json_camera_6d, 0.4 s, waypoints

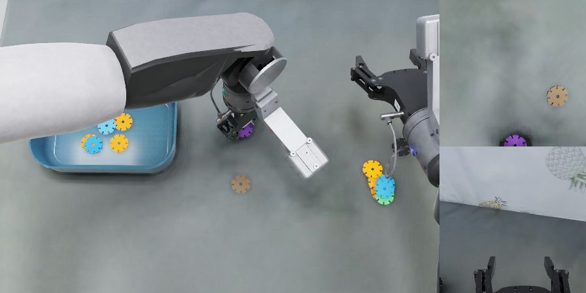R 238 -120 741, -9 -64 76, 99 -12 2, 70. L 39 -34 884, 3 28 96, -77 62 -15, 30. Camera 864, -3 -27 -96
{"right": {"position": [0.238, -0.120, 0.741], "rotation": [-0.078, -0.755, -0.651, 0.993, -0.117, 0.017], "gripper": 0.070}, "left": {"position": [0.039, -0.034, 0.884], "rotation": [0.641, 0.732, -0.230, -0.767, 0.623, -0.155], "gripper": 0.030}}

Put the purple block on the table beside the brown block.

{"right": {"position": [0.238, -0.120, 0.741], "rotation": [-0.078, -0.755, -0.651, 0.993, -0.117, 0.017], "gripper": 0.070}, "left": {"position": [0.039, -0.032, 0.886], "rotation": [0.638, 0.734, -0.230, -0.769, 0.620, -0.156], "gripper": 0.025}}
